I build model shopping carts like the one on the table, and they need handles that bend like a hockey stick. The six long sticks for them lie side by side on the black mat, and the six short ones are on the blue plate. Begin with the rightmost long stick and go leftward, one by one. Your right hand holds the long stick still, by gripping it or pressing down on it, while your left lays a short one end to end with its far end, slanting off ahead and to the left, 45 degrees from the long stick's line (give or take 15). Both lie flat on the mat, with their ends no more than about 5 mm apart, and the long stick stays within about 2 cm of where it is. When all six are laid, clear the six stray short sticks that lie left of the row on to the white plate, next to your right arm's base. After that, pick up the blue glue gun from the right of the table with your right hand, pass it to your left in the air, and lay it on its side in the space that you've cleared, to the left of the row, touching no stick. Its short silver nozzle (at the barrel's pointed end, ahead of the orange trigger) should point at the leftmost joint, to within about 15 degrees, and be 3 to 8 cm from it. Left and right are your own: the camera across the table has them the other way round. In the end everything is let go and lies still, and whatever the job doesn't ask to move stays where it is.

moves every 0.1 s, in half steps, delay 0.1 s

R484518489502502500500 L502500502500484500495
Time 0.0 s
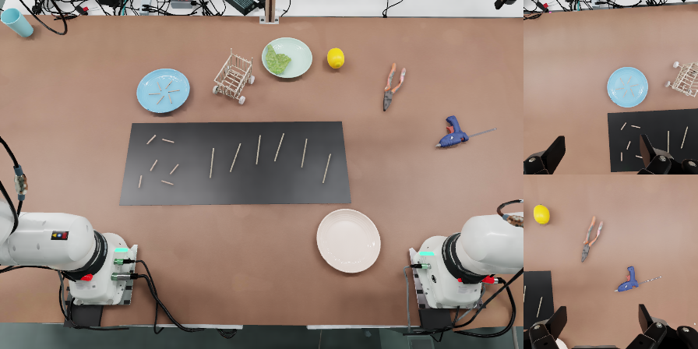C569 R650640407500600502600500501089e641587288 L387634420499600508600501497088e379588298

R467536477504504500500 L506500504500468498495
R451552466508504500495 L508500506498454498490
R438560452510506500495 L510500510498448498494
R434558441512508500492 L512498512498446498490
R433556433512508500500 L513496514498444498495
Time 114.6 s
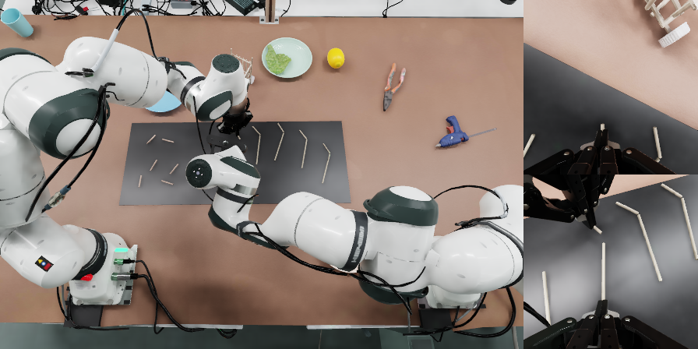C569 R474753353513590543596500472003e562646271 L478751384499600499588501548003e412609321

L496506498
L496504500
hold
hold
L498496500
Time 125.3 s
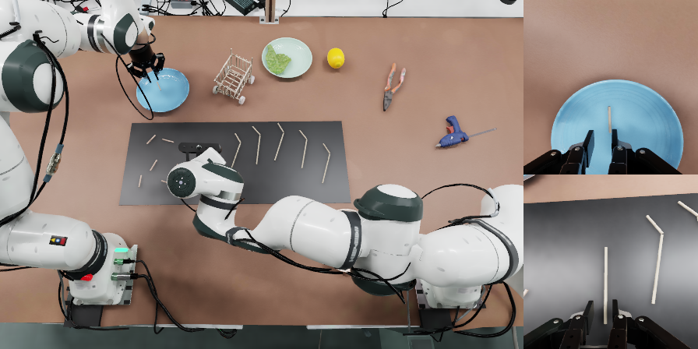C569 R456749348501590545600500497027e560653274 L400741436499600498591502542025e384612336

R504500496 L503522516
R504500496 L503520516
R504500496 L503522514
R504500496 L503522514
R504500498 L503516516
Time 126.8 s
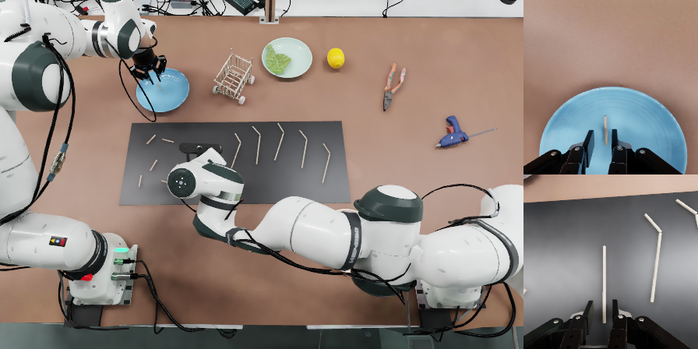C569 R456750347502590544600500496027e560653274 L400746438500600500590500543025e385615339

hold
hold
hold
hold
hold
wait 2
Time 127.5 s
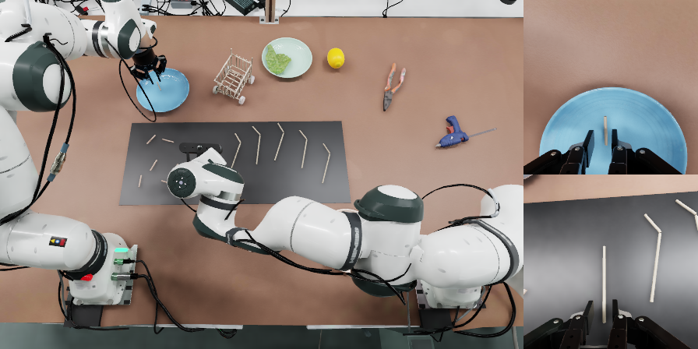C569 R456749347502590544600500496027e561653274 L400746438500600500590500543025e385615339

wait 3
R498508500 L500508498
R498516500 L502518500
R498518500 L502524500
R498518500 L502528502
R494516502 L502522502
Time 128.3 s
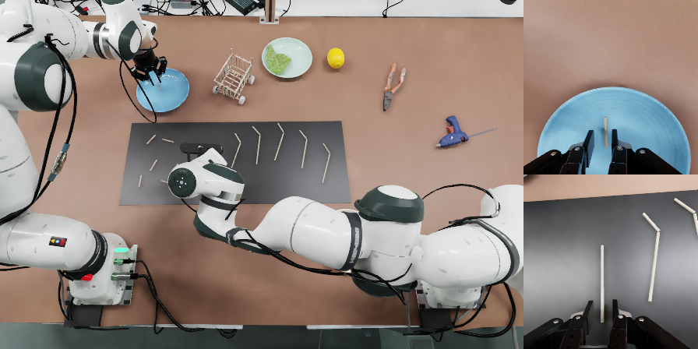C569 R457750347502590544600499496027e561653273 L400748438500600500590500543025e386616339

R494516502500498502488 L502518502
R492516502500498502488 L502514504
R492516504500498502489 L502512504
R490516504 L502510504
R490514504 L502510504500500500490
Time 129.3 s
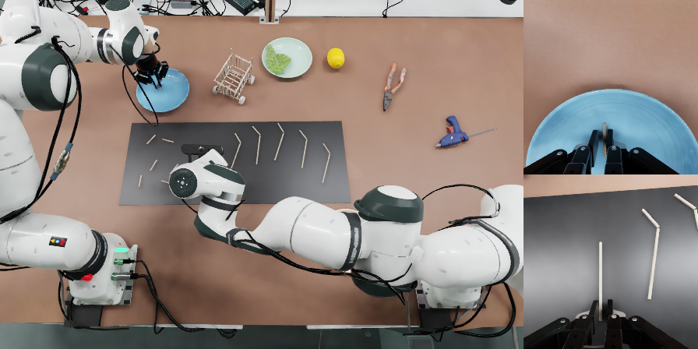C569 R457751346502590543600500496015e561653273 L400753438500600499590500543015e386618341

R492508506
R492504506
R492500504
R494500502
R494500500
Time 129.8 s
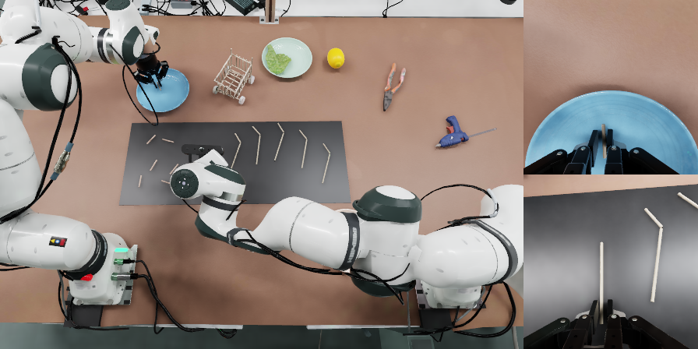C569 R457753347501590544600500496015e560654274 L400753438500600500590500543015e386619341

hold
hold
hold
hold
R504500500
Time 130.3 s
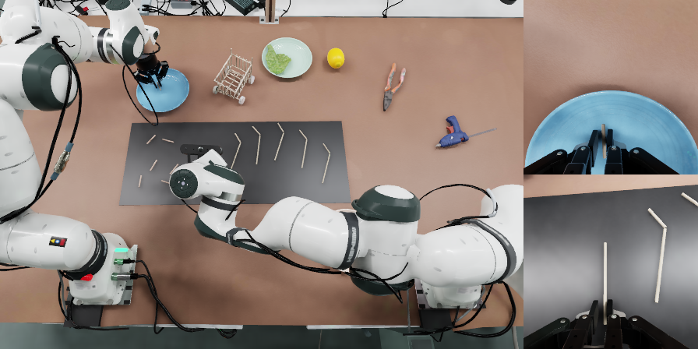C569 R456753347501590544600501497015e560655274 L400753438500600500590500543015e386619341

R504500500
R504500500
R504500500
R504500500
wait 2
R502500500500500500485 L500502498500500500485
R502500500500500500485 L500502498500500500485
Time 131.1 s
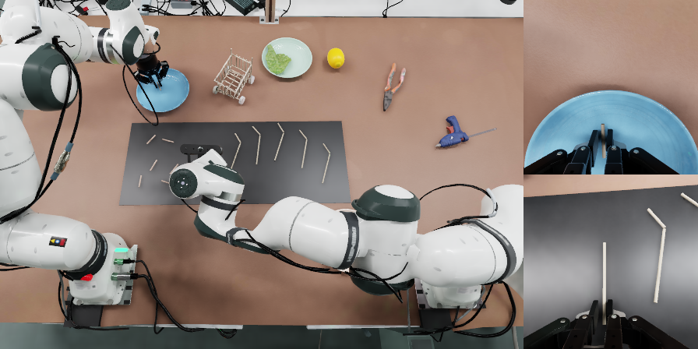C569 R456753347501590544600500497015e560655274 L400753438500600500590500543015e386619341

R502500500500500500486 L500502498500500500486
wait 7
L500476498
L500450498
R502498500 L500422496
L502396494
L509384478500498500497
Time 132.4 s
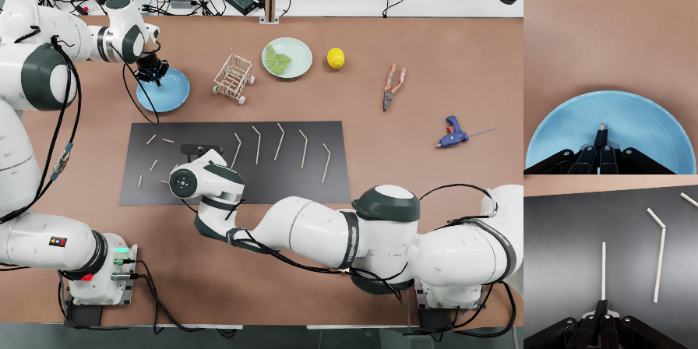C569 R456753347501590544600500497003e560655274 L401750439500600500590499543003e386617340

L518382461
L532404439498492502497
L543428416496490502497
L548452404496488502497
L552466398496488502497
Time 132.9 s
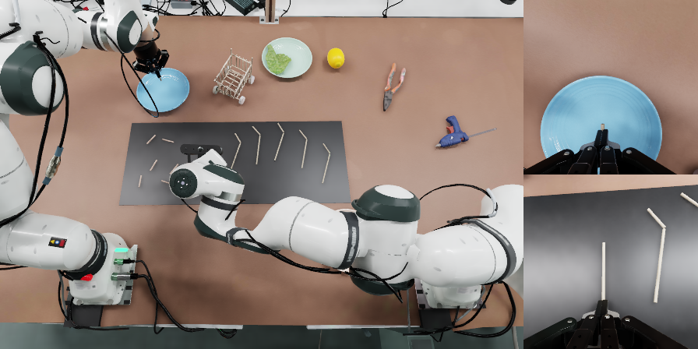C569 R456753347501590544600500497003e560655274 L407736435501600501589498545003e387610333

L550472400498488502497
L548474404500488502497
L548474408502488502497
L546472408502486502497
R502498498 L546472410502486502497
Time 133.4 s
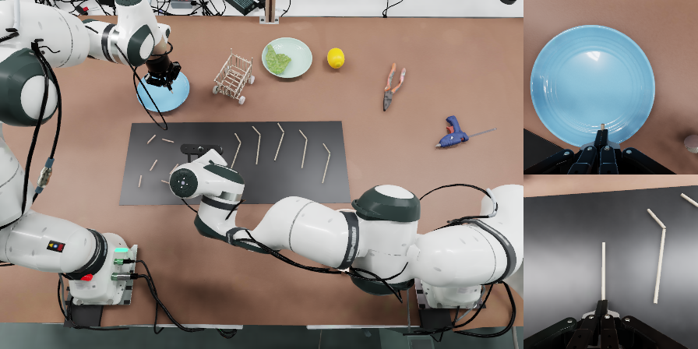C569 R456753348501590544600500497003e560655274 L420736419501600499586500551003e390603326

R502498498 L544472410502486502497
R502498498 L544472410502488502497
R502498498 L545472412502488502497
R500498498 L545472412502488502497
L545472414504488502497
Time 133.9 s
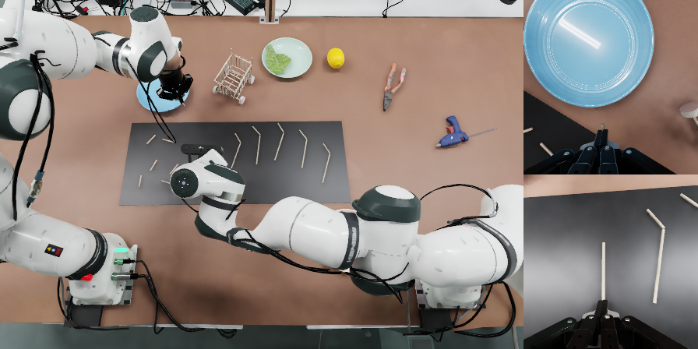C569 R456753348501590544600500497003e560655274 L430736407501600498582500557003e393600319

L543474414504488502497
L543474414504488502497
L541476414504488502497
L541476416504488502497
L539484418504486502497
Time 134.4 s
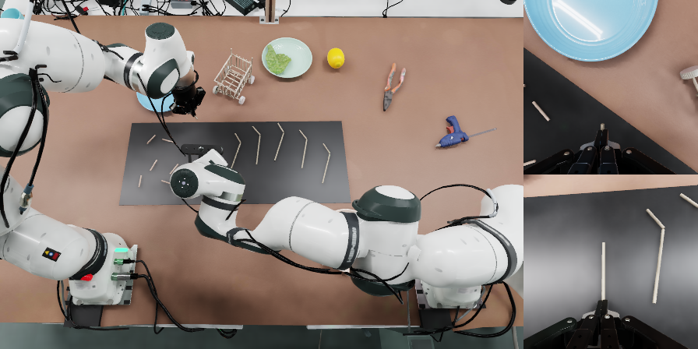C569 R456753347501590544600500497003e560654274 L442736394501600498578500562003e395597313

L539490420504486502497
L533508427504490502497
L527522435504494502497
L510516456504496502497
L501526472
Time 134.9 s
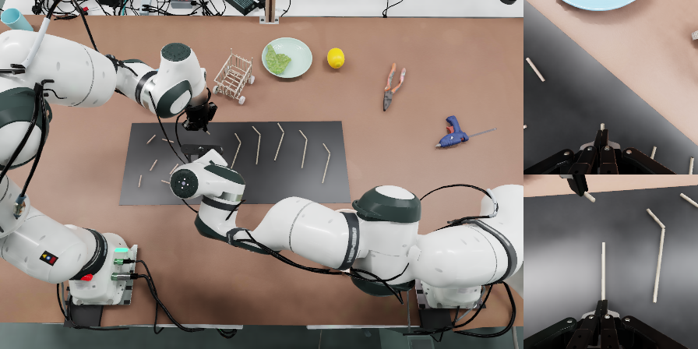C569 R456753347501590544600500497003e560654274 L452739381501600499575500567003e398596310

L493532486
L494538492
L494532496
L496530498
L496524500
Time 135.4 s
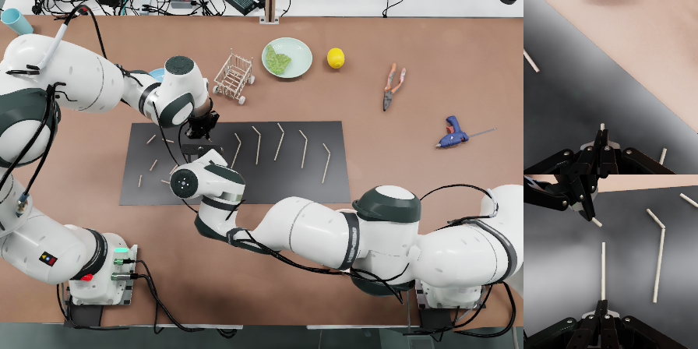C569 R456753347501590544600500497003e560654274 L453746378501600499574500567003e400597312

L494518500
L494510502
L494508504
L494508504
L494508504
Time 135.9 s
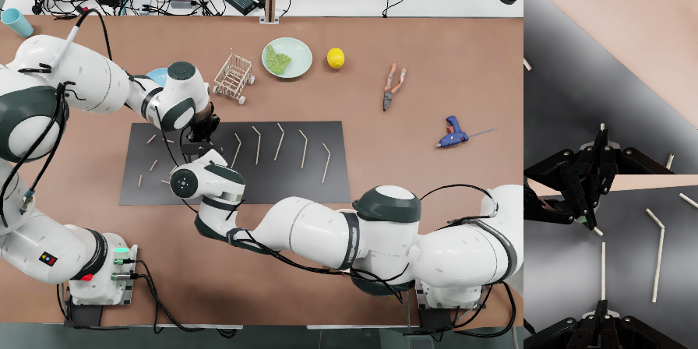C569 R456753347501590544600500497003e560654274 L453750377501600499574500567003e401599315

L494508504
L494508506
L494504506
L492502506
L492500508
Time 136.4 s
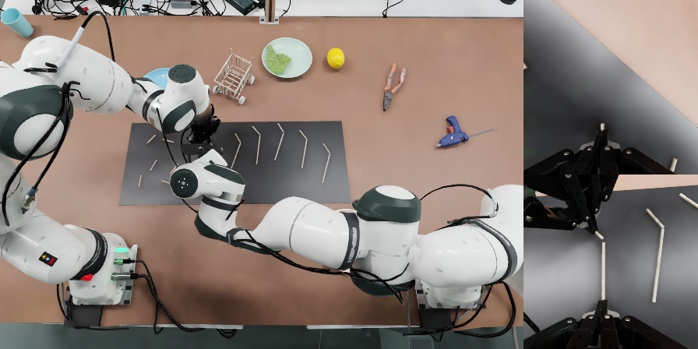C569 R456753347501590544600500497003e560654274 L453752377502600499574500567003e402600316

L492498508
L492496508
L492494508
L492494508
L494494506
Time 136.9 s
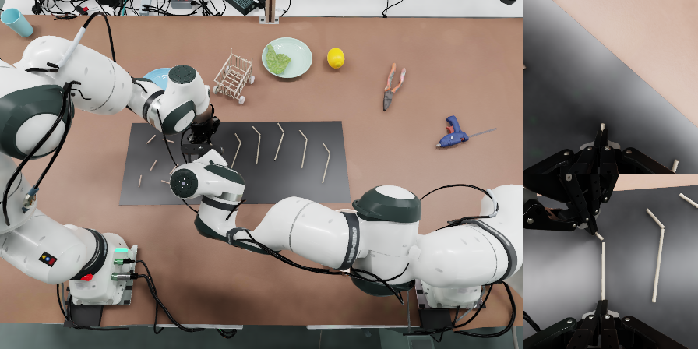C569 R456752347501590544600500497003e560654274 L453752377501600499574500567003e402600316

L498494504
L500494502
L500494502
L500494500
L498496500
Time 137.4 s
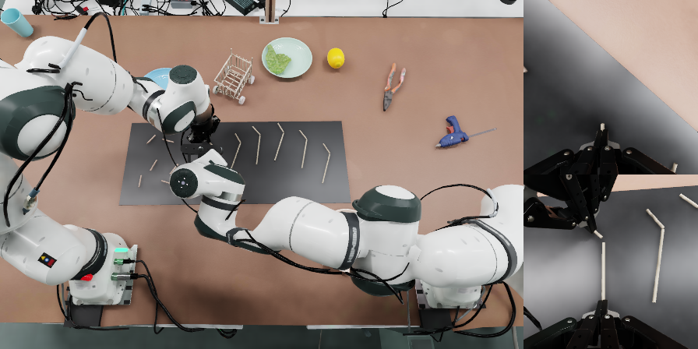C569 R456752347501590544600500497003e560654274 L452752378500600500574500567003e402600316

L498496498
L498496498
L498496498
L498496498
L498496498
L498496498
L498500498
L498504496
L498508494
L498510494
L500512492
L500512492
L500512490
L500512490
L500512490
L500512490
L500512490
L500512492
L500510496
L502508500
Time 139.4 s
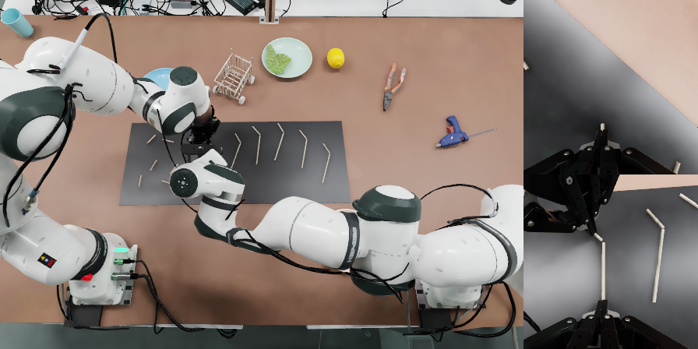C569 R456752347501590544600500497003e560654274 L452753376500600500574500567003e403600315

L502506502
L502506504
L502504502
L502504502
hold
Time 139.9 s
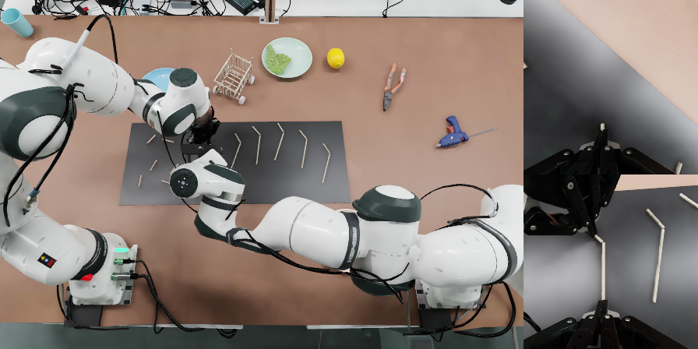C569 R456752347501590544600500497003e560654274 L452753376500600500574500567003e403600316

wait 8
L502492502
L500486502
L498488506
L496492508
L494496504
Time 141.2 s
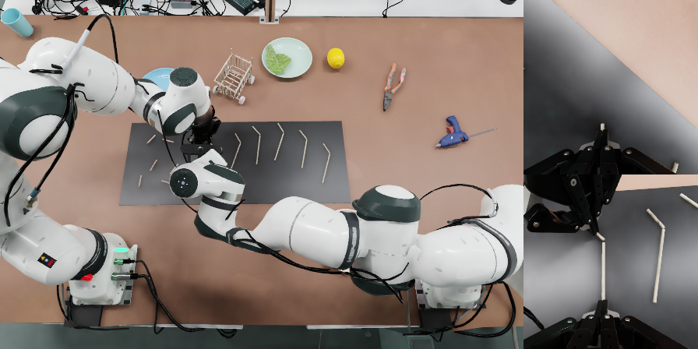C569 R456752347501590544600500497003e560654274 L453753377501600501574499567003e403600316

L494500502
L494504498
L496506496
L496506494
L498504494
L498502494
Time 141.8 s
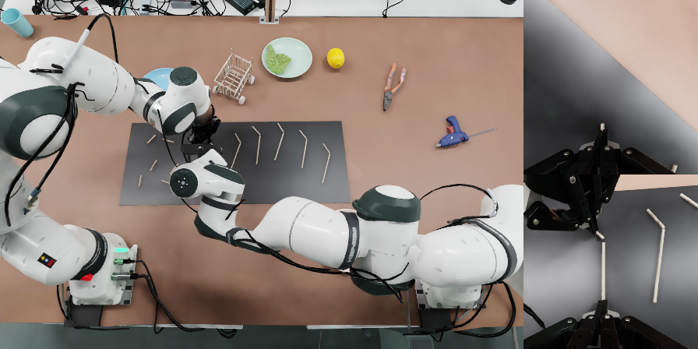C569 R456752347501590544600500497003e560654274 L453753378501600501574499568003e403601316

L500502494
L500502494
L498502494
L498502494
L498502494
L498502494
L498500494
L498500496
L498500496
L498498496
L498498496
L498498496
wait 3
L500498498500500500514
L500498498500500500512
L500498498500500500512
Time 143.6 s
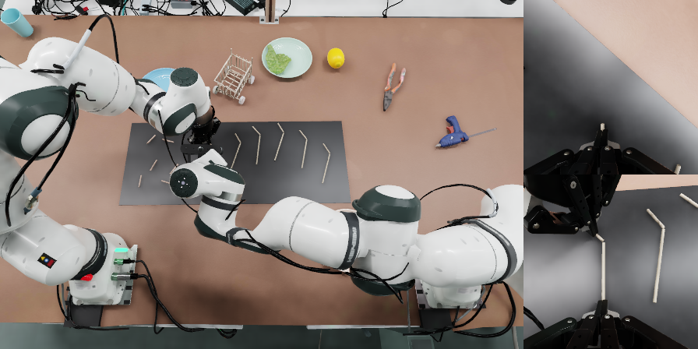C569 R456752347501590544600500497003e560654274 L453754377500600500574500568008e403601316

hold
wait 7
L500472500
L500446500
L494420500
L490402502
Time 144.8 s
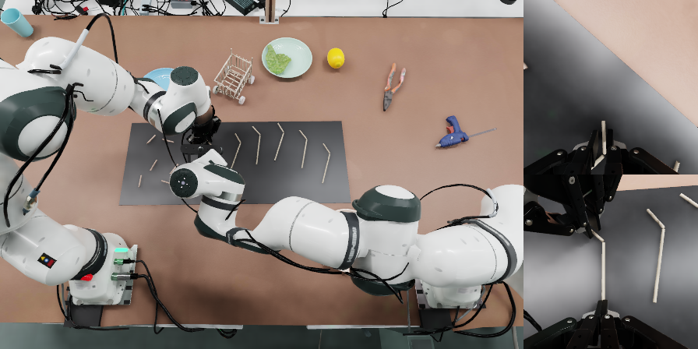C569 R456752347501590544600500497003e560654274 L453751377500600500574500567015e402599315

R500500500500500500520 L474408501500508500500
R500500500500500500520 L460422500500518498500
R500474500500500500519 L446448498498534498500
R500450500500500500505 L438468498498544496500
R502424498 L436484499498550496500
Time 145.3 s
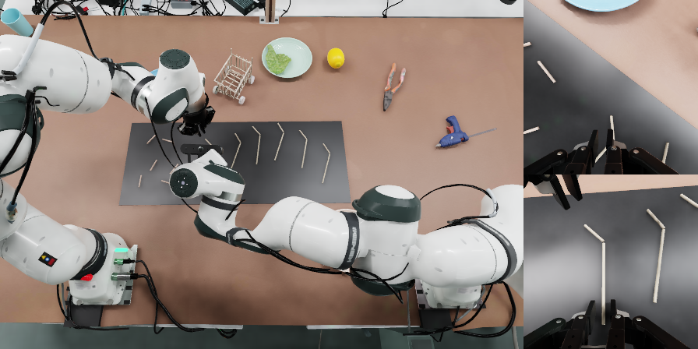C569 R456752348501590544600501497023e560654274 L447737378498600501580501560015e396593306

R508404496 L438490498498554496500
R526396489 L442494498498554496500
R542396488 L446492498498554494500
R570416487496502496500 L446492500500554494500
R594434488494502496500 L446492502500554494500
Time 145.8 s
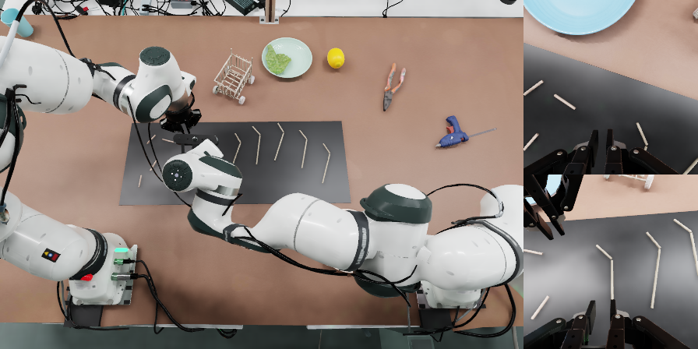C569 R454737350499589546600502498023e562648272 L435737378497600500595503531015e391591303

R614460488494502496506 L444490502500554494505
R622478487494502496506 L444490504502554494505
R628492487494500498509 L444490506502554492506
R630498485494500498500 L444492506502554492500
R629502483494500498506 L444492508502554492500
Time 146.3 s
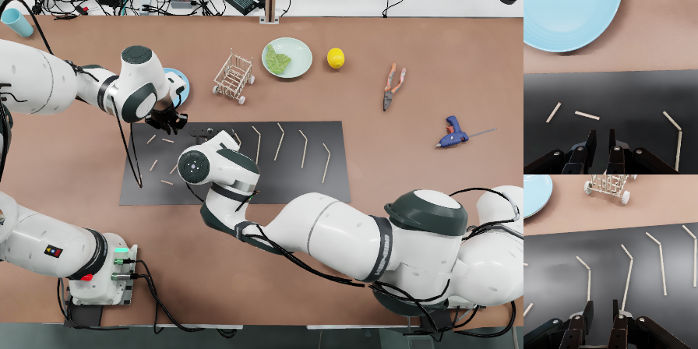C569 R468730351501589546600501496030e567634265 L424737378497600498600503497020e388590301

R629502481494498498500 L442492508504554494500
R627502479494498498506 L442494510504554494500
R627502479492498500500 L442496510504554494500
R625504479492498500505 L442500510504556494500
R623504477492498500500 L442502512504556494500
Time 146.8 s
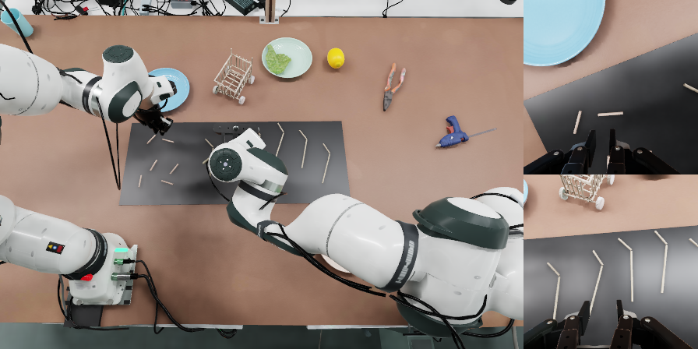C569 R485729353501588547600501495038e573625259 L413737378497600498593502463021e385589300

R597506474492498498500 L440512512506546494500
R571508469492496498500 L440520512506538494500
R545508468492496498500 L456518512506524494500
R533508471494496500500 L470528511504514496500
R527508475496496500500 L482534513504508496500
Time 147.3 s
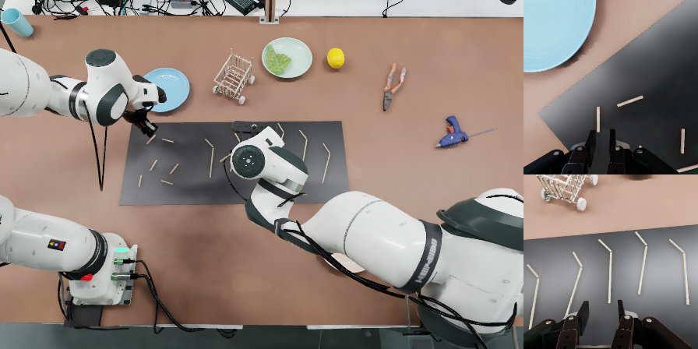C569 R495729353502589546600501495040e578618257 L402740378498600499582501442021e383589300

R527510477496496498500 L489540514504506496500
R529510479 L489544516504506496500
R525508485 L489540518
R520504493 L491536520
R510500502 L493534520
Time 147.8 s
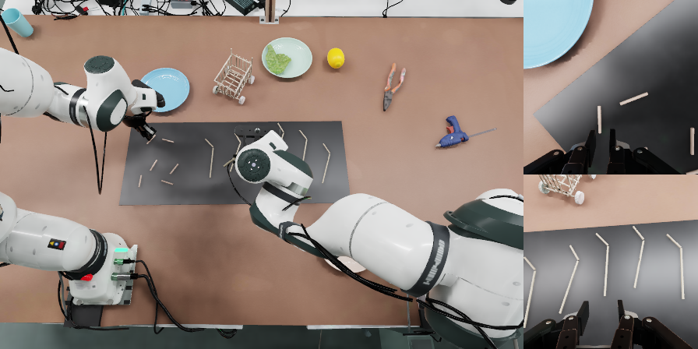C569 R498730350501590544600501497040e579616256 L401744377499600499581500441021e383590303

R504500504 L493532520
R498500506 L493530520
R496500504 L493530520
R496500504 L493530522
R496500504 L493524522
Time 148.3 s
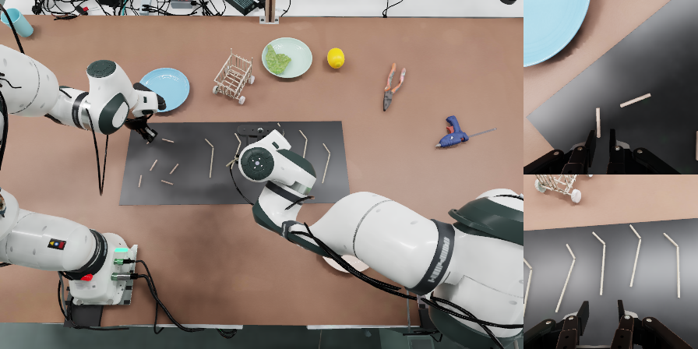C569 R499730350501590543600501496040e580615257 L401747377499600499581500441021e383591306

R496500504 L493520522
R496500504 L493516522
R496502504 L493512524
R496502504 L493512524
R494502502 L493512520
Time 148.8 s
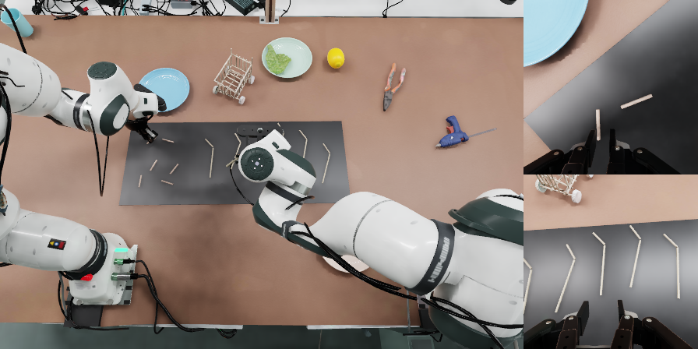C569 R499729350501590544600500497040e580615257 L401749377500600500580500440021e384592308

R494502502 L497510516
R494502502 L500508510
R496502504 L504502506
R496502504 L504498502
R498504504 L504496498
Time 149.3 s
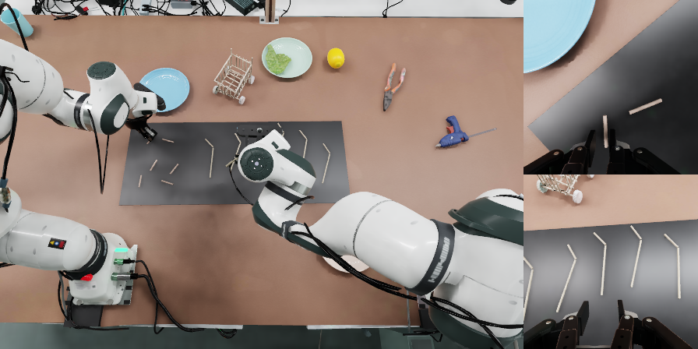C569 R499729350501590544600500497040e580615257 L400751380500600500579500439021e384593310

R498504504 L504496496
R500504504 L504496496
R500504504 L504496496
L504496496
L504496496
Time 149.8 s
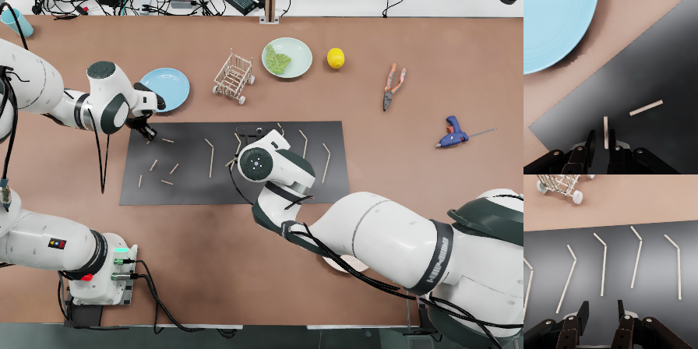C569 R499729350501590544600500497040e580616257 L400751380500600501580500440021e384593311

L504496496
L502496496
L502496496
L500496496
L500496496
